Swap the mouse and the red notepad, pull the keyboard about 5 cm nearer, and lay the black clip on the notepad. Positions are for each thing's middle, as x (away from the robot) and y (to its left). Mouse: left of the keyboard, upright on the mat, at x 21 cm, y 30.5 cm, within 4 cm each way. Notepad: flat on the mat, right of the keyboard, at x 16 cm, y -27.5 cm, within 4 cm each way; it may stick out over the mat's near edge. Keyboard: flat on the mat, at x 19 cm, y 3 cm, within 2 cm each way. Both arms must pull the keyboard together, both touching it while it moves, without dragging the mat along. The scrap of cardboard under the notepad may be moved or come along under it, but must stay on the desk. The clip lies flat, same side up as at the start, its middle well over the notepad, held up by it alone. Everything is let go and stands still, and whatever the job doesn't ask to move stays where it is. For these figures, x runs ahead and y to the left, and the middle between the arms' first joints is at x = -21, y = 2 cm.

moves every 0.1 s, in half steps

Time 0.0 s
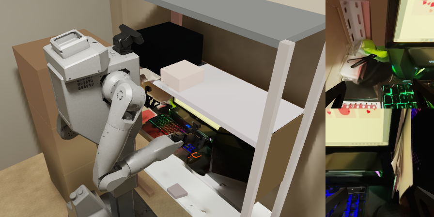C534 R565794601576537553558498418089e432782513 L494794700577536553558497419090e368782602

R485512492495500507483 L481512492498500504460
R472522480490498515483 L463520487495498507460
R461528475488498519491 L446532479493498511460
R457530473485498520500 L440534479492498513470e445472485
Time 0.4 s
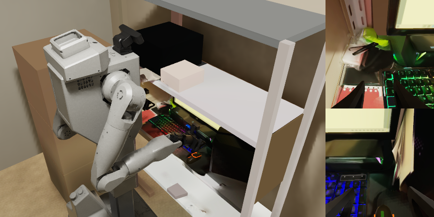C534 R560799598572548550558498419071e430780511 L487799697574543552559497419033e363779598

R461528475488498519500 L444530479495498511485e449472490
R462524477488498517500 L444530481497498512500
R460528477488498519500e493488473 L442532481495498511500
R462526477488498519500e495488473 L446530483495498511500
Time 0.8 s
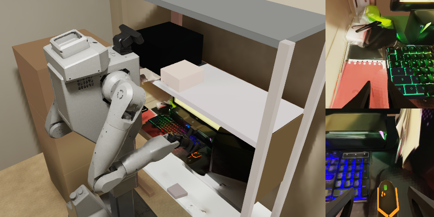C534 R553804594565559547559500419071e427778508 L477805692570550551559498419023e355774595

R470520478490498515500 L448528482495498511500
R478514483493500511500 L454524484495498509500
R480512485493500509500 L459520487495498507500
R485508488495500507500 L471514492497500506500
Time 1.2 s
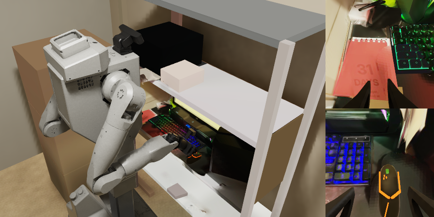C534 R547808591559568544560500420071e427777505 L467812687566558549560499420023e349768591

R489506491 L478508495500500504500
R493504495498500502500 L480506498500498504500
R493504495e503498488 L482504500
R497500494498500504500e508498487 L484502500500500502500
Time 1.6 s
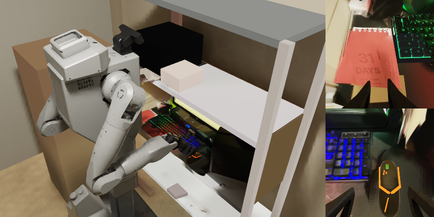C534 R546809590558570543560500420071e426777504 L463815686564560548561499420023e347766590

R495500493 L488502503500500502500
R498500496 L492500503
L492500503500500502500
L490502501
